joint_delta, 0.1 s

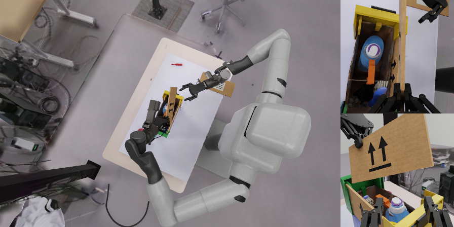R joints 42 80 -90 -121 54 -38 -2, 364 -109 265, 64 76 7, 77 -64 -1, 56. L joints -80 46 67 -93 -41 60 -76, 393 58 321, -16 -64 -75, -95 -12 30, 5. Camera 313 192 1240, 8 -17 -98, -91 -42 0

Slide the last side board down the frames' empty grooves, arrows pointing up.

R506487505509496499502500 L302435686584532430467495
